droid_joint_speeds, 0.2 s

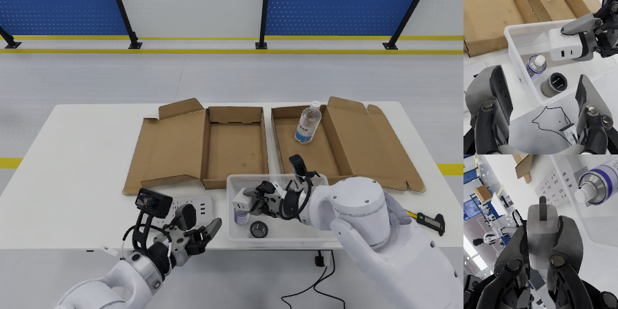R joints -58 -65 56 -103 30 54 22, 454 -8 179, 39 71 -58, -46 -40 -80, 30. L joints 99 -71 -79 -128 52 -1 -38, 396 92 210, 75 -56 -34, -42 -81 41, 70. Camera 222 28 701, 57 2 -82, 1 -100 -1

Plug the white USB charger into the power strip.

[-0.64, -0.59, 0.43, -0.30, 0.12, 0.11, -0.70, 1.00, -0.20, -0.13, 0.17, 0.15, -0.11, 0.03, -0.14, 0.42]
